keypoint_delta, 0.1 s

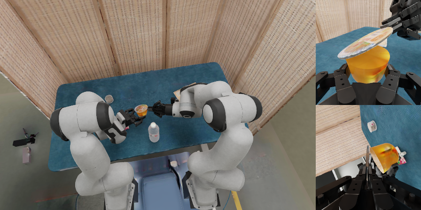R -64 1059 587, -96 20 17, 11 90 -43, 3. L -130 1125 591, 74 29 61, 63 0 -77, 60. Camera 1235, -1 86 50, 100 1 0

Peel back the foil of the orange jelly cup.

R496479513503529490505518490 L500500500474501532524501470
